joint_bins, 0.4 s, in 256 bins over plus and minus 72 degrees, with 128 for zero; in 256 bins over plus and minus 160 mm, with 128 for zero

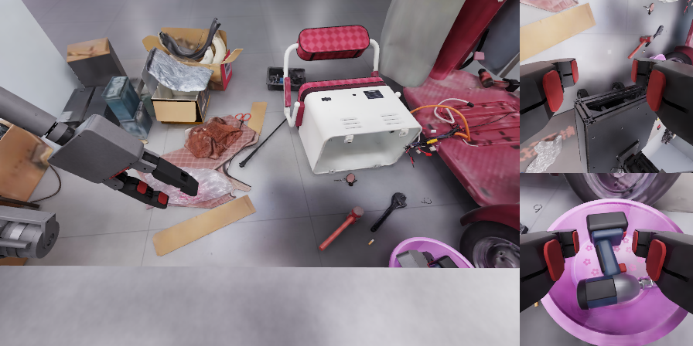R joints 89 -69 29 77 -23 -95 -39, 306 -675 152, 18 -72 -67, -97 -24 0, 106. L joints -124 -72 102 -115 -68 119 -55, 462 242 482, 0 -55 -84, 0 -84 55, 106. Torso joints 134. Base. Camera 139 0 1066, 57 0 -82, 0 -100 0

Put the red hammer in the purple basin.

128 128 128 128 128 128 128 255 128 128 128 128 128 128 128 255 128 127 130 132
